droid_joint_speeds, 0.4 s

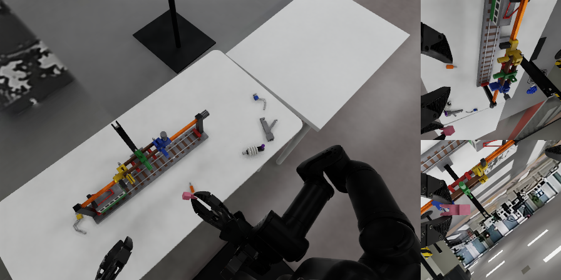R joints 148 -136 -89 -142 -28 57 -85, 373 -62 263, 99 13 1, 8 -64 76, 17. L joints -122 87 -143 -124 125 23 -2, 420 169 277, 46 -73 -51, -31 -67 68, 34. Camera 242 6 1053, 28 -27 -92, -69 -72 0

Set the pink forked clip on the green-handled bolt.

[-0.10, -0.28, 0.10, 0.27, 0.51, 0.25, 0.46, 1.00, 0.10, -0.20, -0.03, 0.15, 0.42, -0.04, -0.18, 0.58]
